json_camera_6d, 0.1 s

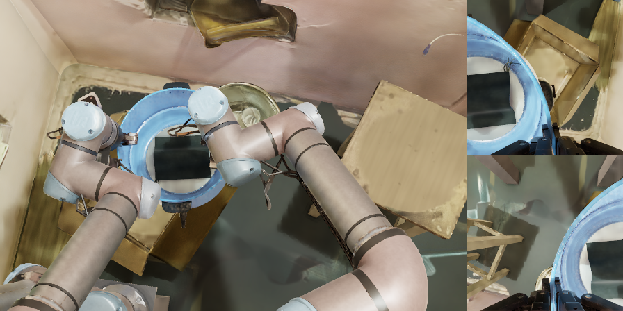R -1 -18 1328, 16 25 95, -99 -1 17, 7. L -286 -34 1332, 1 10 99, -100 -5 1, 5. Camera 1369, 0 -24 -97
{"right": {"position": [-0.001, -0.018, 1.328], "rotation": [-0.053, 0.967, -0.249, -0.985, -0.010, 0.172], "gripper": 0.007}, "left": {"position": [-0.286, -0.034, 1.332], "rotation": [-0.053, 0.994, -0.099, -0.999, -0.052, 0.011], "gripper": 0.005}}

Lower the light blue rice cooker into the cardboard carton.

{"right": {"position": [-0.073, -0.011, 1.417], "rotation": [0.080, 0.966, -0.247, -0.982, 0.119, 0.148], "gripper": 0.000}, "left": {"position": [-0.358, 0.009, 1.410], "rotation": [0.076, 0.992, -0.100, -0.997, 0.074, -0.021], "gripper": 0.000}}
